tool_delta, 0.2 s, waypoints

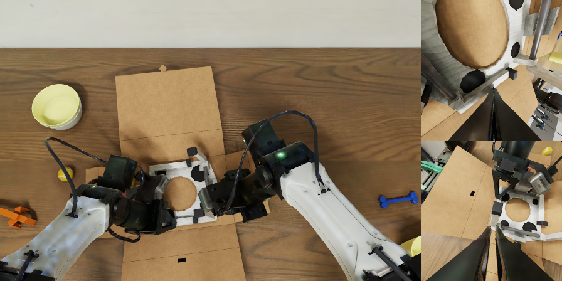R 17 709 125, -61 76 -22, -35 -1 94, 9. L -91 786 103, 62 78 -7, 78 -62 -4, 0. Camera 818, 0 93 37, 100 0 0

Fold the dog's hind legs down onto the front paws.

R493497504501498501501 L500491500506501500500
